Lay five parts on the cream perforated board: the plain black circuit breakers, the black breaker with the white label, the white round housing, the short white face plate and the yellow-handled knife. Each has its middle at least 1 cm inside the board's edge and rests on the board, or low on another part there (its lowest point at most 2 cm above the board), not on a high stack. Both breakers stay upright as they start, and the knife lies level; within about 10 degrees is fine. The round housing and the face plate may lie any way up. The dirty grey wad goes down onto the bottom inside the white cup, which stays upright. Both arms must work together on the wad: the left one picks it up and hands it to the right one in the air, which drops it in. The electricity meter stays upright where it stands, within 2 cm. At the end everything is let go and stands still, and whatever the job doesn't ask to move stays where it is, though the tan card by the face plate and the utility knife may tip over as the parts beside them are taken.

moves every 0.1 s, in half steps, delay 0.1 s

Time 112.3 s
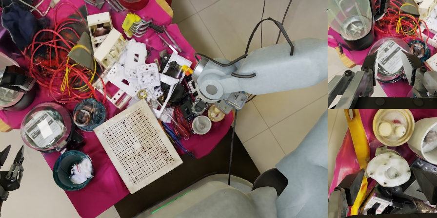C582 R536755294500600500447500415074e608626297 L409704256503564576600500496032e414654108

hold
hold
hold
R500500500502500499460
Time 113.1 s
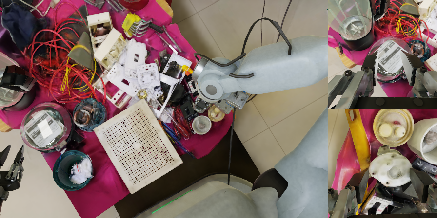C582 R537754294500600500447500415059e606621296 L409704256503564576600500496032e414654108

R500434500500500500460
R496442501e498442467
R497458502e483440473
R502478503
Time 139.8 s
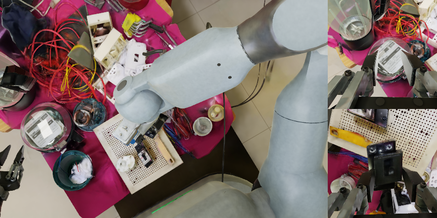C582 R494734273505600495422507562040e558603300 L409704256503564576600500496033e414654108

R456506505508538497490
R457512499505540496490e416462448
R471514504505532496490e433474457
R481514512504524499490
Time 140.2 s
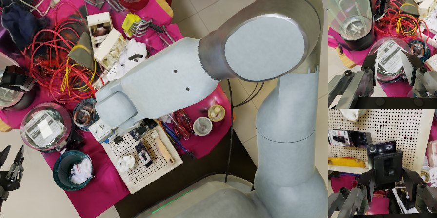C582 R485736272506600496444507583040e541594291 L409704256503564576600500496033e414654108

R492522509503514500490
R495534504502506499490e460504487
R498542501e454506485
R500544507
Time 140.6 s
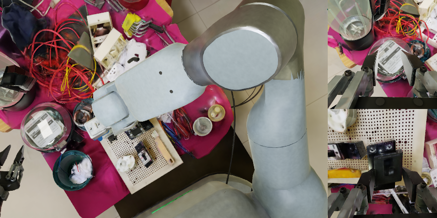C582 R483741272506600496450506586040e534595289 L409704256503564576600500496033e414654108

R502538506
R503530500
R500516503
R500508503
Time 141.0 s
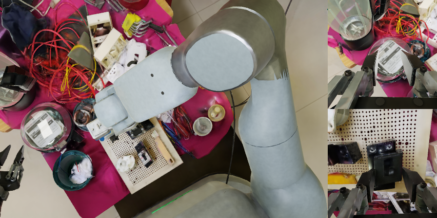C582 R483746273506600496450506586040e530597289 L409704256503564576600500496033e414654108

R500504503
R500504503
R500504503
R500504503
R500502503
R500502503
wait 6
R501500502500500500516
R501500502500500500516
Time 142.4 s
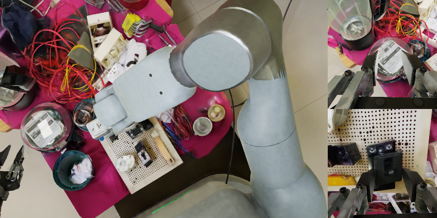C582 R483747273506600497450506586041e530597289 L409704256503564576600500496033e414654108

R500480500500500500514
R496460498498500501505
R504454515500496503500
R515458531500492503500
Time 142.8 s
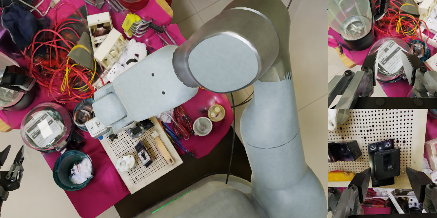C582 R483743274506600497449506586055e533595288 L409704256503564576600500496033e414654108

R536476563500484503500
R553492588500478503500e558490512
R569502606500476503500
R569502613500474503500
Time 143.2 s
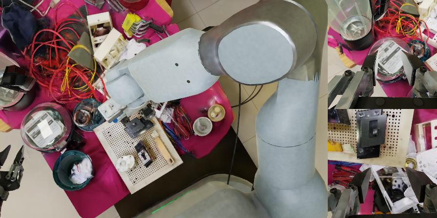C582 R491739288504600498437505577055e543592289 L409704256503564576600500496033e414654108

R571500619501474502500
R568500619502474503500e589524533
R567500617501476504500e593530535
R563504605496478505500
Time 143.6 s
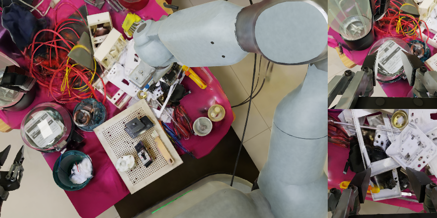C582 R505740312503600500421502562055e556594293 L409704256503564576600500496033e414654108

R554502589500480503500
R546502578501484502500
R531502552500490503500e534518512
R523500538500494503500e530516510
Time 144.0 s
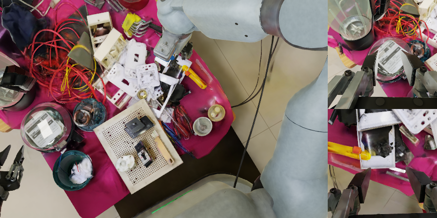C582 R515740329500600500413500549055e565598297 L409704256503564576600500496033e414654108

R509500516
R502498503
hold
hold
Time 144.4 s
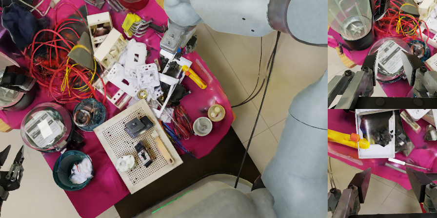C582 R517740333499600500412499547055e568600298 L409704256503564576600500496033e414654108

R506512491499502498527
R511526484499504498527
R516538478499504498519
R518542474498506501505
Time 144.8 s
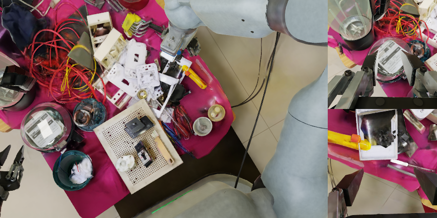C582 R518743332500600500413500549079e568601299 L409704256503564576600500496033e414654108

R515544479
R511546484
R503538490
R502530493
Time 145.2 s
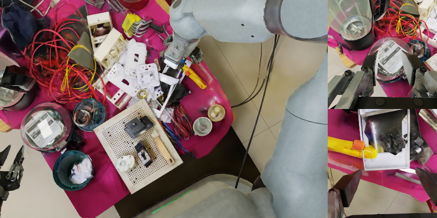C582 R520752329499600500414500551081e568604301 L409704256503564576600500496033e414654108

R500516500e504518509
R500506500e506510505
R496500498
R496498498
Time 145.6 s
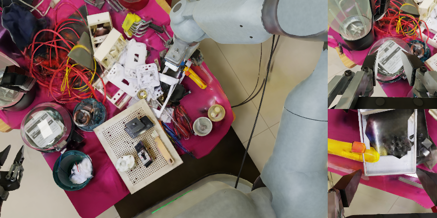C582 R521755329500600500414500551081e568607303 L409704256503564576600500496033e414654108

R496498498
hold
hold
hold
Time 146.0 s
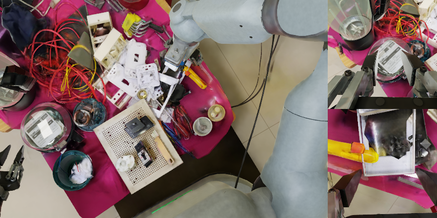C582 R520755328499600500414500551081e568607303 L409704256503564576600500496033e414654108

hold
R500500500499500498460
R500500500500500500460
R504494512500500500460
R512488519500500500460
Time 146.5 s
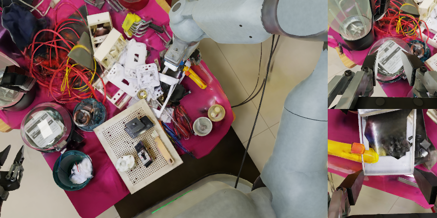C582 R520755328500600499414500551072e568607303 L409704256503564576600500496033e414654108

R518486531502502499460
R519488536
R513474525
R508460514
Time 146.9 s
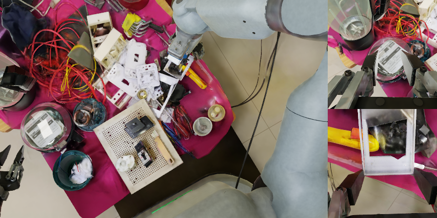C582 R523752333500600499414501551072e570606302 L409704256503564576600500496033e414654108

R500460507
R500470500e522490489
R502484499e516498495
R499492498
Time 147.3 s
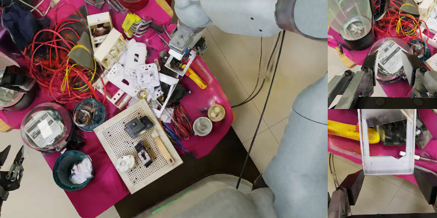C582 R524746334500600500414500552072e573603300 L409704256503564576600500496033e414654108

R500498500
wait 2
R499482498
R496464495
R475456479500488500490
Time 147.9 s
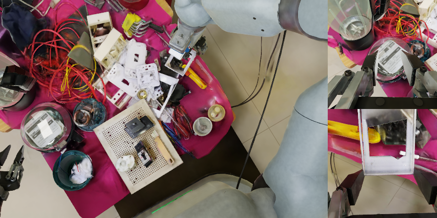C582 R524743334501600499414501552072e573602299 L409704256503564576600500496033e414654108

R457460462500478500490
R431476437502466499490
R415490419503458498490e457492499
R404498404500454497490e446500505
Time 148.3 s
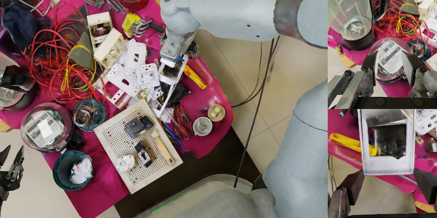C582 R514737326501600501407501536072e569598296 L409704256503564576600500496033e414654108

R405502401499456498490
R404502404500454497490
R404502404500454497490
R404502404500454497490e430524510
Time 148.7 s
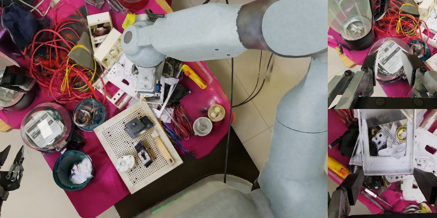C582 R495737308503600503400502506072e556598296 L409704256503564576600500496033e414654108

R405502406500454497490e436538518
R402502401499454498490
R399502403502454499490
R407504412502458499490e426554510
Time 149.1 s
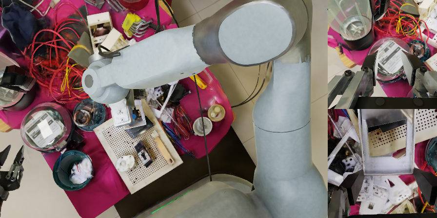C582 R474737287504600505405505469072e539604297 L409704256503564576600500496033e414654108

R414506417500462497490e437574522
R428520429497470500490
R441530444498474501490
R471550471500486500490e469578523
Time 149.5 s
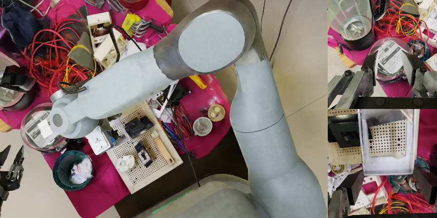C582 R461739275504600507414507450072e527613298 L409704256503564576600500496033e414654108

R486566485e486600538
R499564486
R498548491
R499534498e505562521
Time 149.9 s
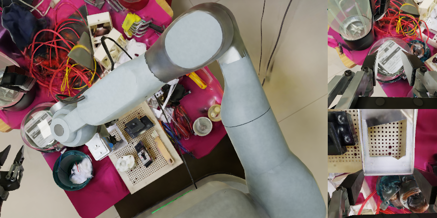C582 R458750272503600507416506446072e523627302 L409704256503564576600500496033e414654108

R500530497e511570524
R500518490
R498506494
hold
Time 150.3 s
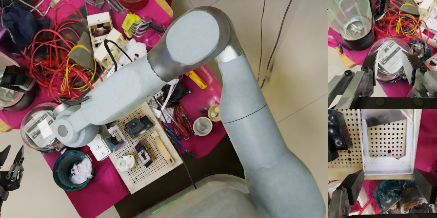C582 R458754272503600507416507446072e524635305 L409704256503564576600500496033e414654108

hold
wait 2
R500500500500500500514
R500500500500500500511
R499482498500500500509e512516509
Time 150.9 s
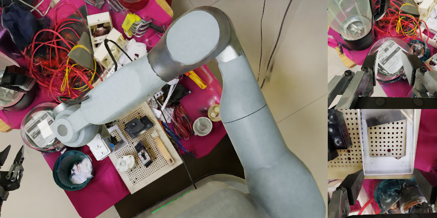C582 R458754272503600507416506446076e524635305 L409704256503564576600500496033e414654108

R499464498e517510510
R499432488
R501408484
R511402484494500499500
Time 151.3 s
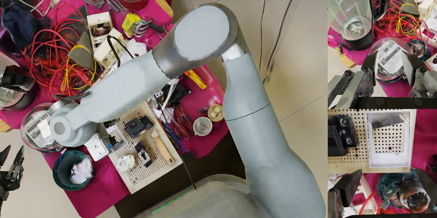C582 R459745271504600506416507447081e528635306 L409704256503564576600500496033e414654108

R527412483488500497500
R553426478473504490500
R569432469462506486500
R568450474465506486500e563472508
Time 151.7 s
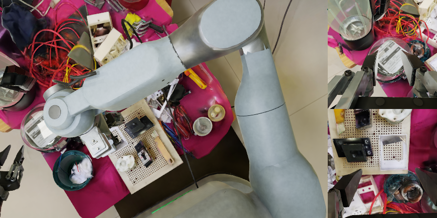C582 R469727266512599488415504448081e538627308 L409704256503564576600500496033e414654108

R561462478470504490500e551464502
R547476490480502493500
R534484492485502494500
R518492491494500495500e507476492
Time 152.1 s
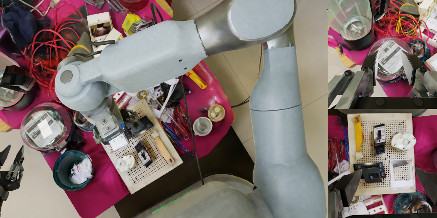C582 R478721262516595472414500450081e547624310 L409704256503564576600500496033e414654108

R508500497e498474491
hold
hold
hold
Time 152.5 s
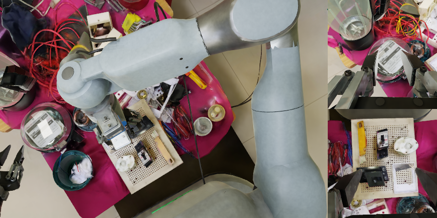C582 R479721262518594470413500450081e547622309 L409704256503564576600500496033e414654108

hold
hold
hold
hold
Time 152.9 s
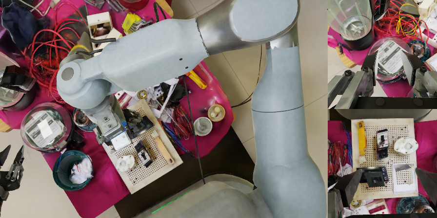C582 R479721262518594470414500450081e547622309 L409704256503564576600500496033e414654108

hold
hold
hold
hold
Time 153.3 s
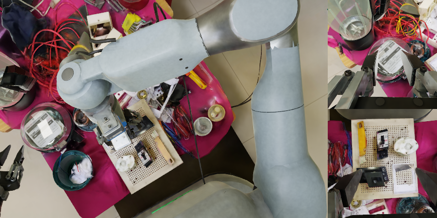C582 R479721262518594470414500450081e547622309 L409704256503564576600500496033e414654108

hold
hold
hold
hold
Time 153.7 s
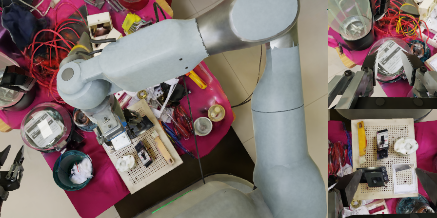C582 R479721262518594470414500450081e547622309 L409704256503564576600500496033e414654108

done
